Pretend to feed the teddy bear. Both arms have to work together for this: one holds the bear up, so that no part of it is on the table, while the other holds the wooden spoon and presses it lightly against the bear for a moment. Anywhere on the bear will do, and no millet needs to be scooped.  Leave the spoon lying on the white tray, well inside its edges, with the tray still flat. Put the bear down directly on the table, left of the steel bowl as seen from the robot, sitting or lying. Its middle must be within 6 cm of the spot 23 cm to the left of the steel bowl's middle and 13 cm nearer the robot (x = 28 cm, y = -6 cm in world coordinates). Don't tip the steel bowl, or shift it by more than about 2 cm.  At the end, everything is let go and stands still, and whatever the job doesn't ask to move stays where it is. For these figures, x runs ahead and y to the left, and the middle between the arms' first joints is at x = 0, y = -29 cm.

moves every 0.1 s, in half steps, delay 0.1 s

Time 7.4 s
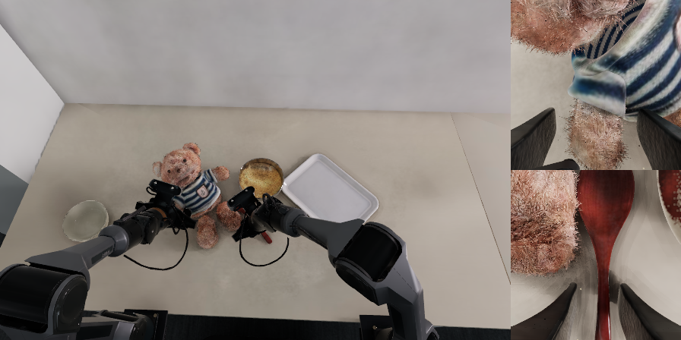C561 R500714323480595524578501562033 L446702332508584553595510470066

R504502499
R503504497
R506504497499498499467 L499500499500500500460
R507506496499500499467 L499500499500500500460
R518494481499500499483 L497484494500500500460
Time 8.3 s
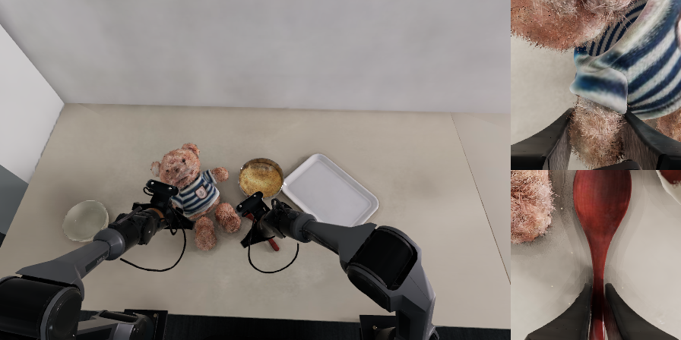C561 R508711316482596523579500561009 L444698330507585552595510471033

R501428475 L495456494
R495420486 L495456494
R492418491 L495458494
R487438495 L497468497
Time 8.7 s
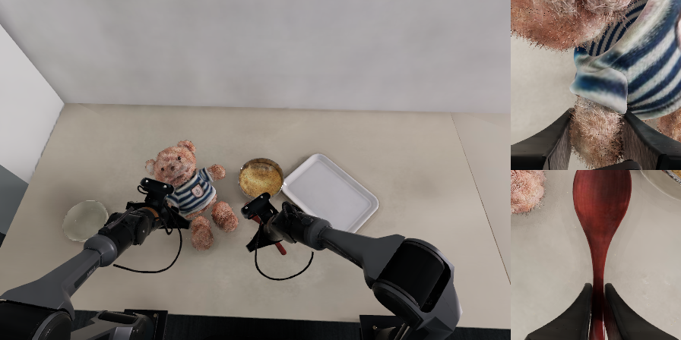C561 R510702313483596523579500561009 L443693328506585552595511472033

R482444498503498506492 L500472497
R482448498503498506492 L500474497
R480446499503496506492 L499474499503498497490
R480448499503496506492 L500474500
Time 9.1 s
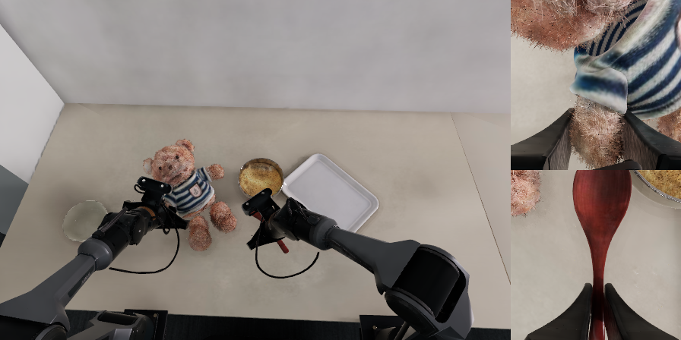C561 R511696313483596523580500560009 L442691327506586552595511471033

R480454499503496506492 L500476500
R482458498503496506492 L501478501
R482458498503496506492 L501478501
R480458499503496506492 L501478501
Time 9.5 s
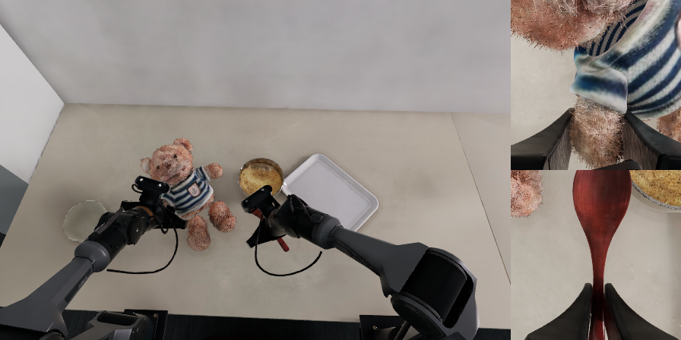C561 R511693313483596522580500560009 L442689327506586551595511472033

R480458499504496507492 L501478501
R480464499504496507492 L501482501
R480470499504496507492 L501484501
R480474499503496506492 L503486503
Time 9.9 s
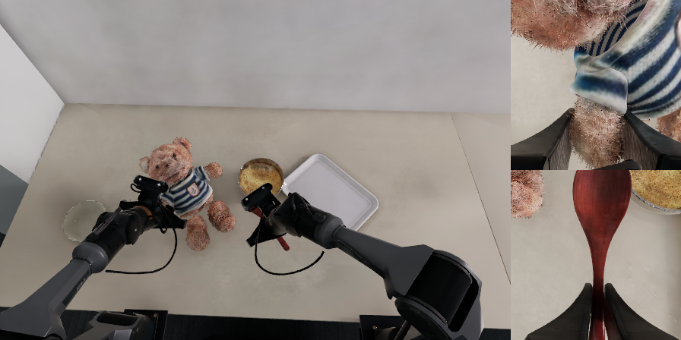C561 R511691313483596523580500561009 L442688326506586551595511472033

R480476499503496506492 L503486503
R480476499503496506492 L503486503
R480476499504496507492 L503486503
R483480499504498504492 L503488503
